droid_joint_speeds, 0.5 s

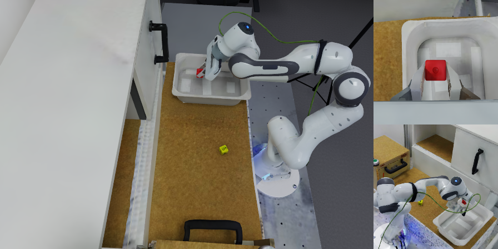R joints 18 -39 -61 -137 -24 138 22, 392 -360 188, 49 -4 -87, -8 -100 0, 33. Camera 452 422 1139, 0 -45 -89, -100 -3 2

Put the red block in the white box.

[0.31, 0.02, -0.51, 0.05, -0.04, 0.17, -0.26, 1.00]
